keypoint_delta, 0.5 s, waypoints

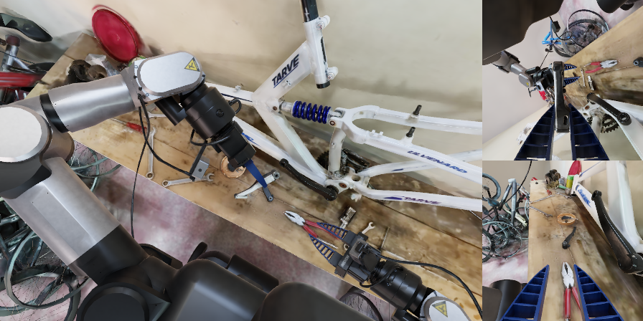R 211 689 15, -71 40 58, 63 0 77, 36. L 49 530 125, 60 52 -61, -14 82 55, 18. Camera 809, 0 95 31, 100 0 0

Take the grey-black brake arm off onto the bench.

R500500500497500497503501504 L483575455410578582394629585
